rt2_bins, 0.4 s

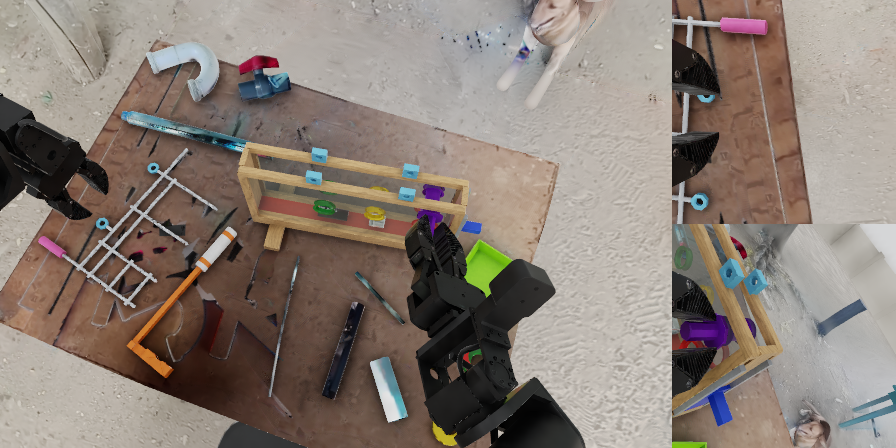R 469 -4 144, 83 38 -40, 15 -86 -50, 24. L 362 508 52, 7 0 -100, 99 -11 7, 34. Camera 151 5 845, 37 15 -92, 37 -93 0

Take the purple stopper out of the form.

0 128 129 128 128 127 128 255 169 110 127 128 116 138 161
